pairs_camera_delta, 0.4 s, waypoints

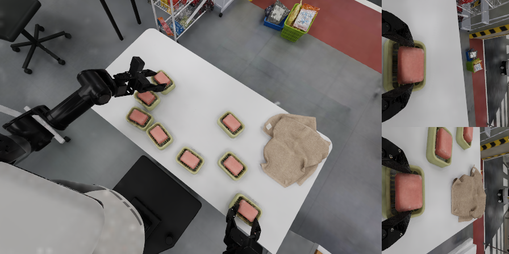R 235 353 726, 49 -42 77, 78 60 -18, 79. L -152 -250 905, 60 -33 73, 66 72 -22, 78. Camera 839, -1 -29 -96

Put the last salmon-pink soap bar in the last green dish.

R: position x=+0 y=+1 z=+3 rotation rx=+0.1 ry=+0.2 rz=-0.1 grip=+14 | L: position x=+0 y=+3 z=+3 rotation rx=-0.3 ry=+0.1 rz=+0.0 grip=+14
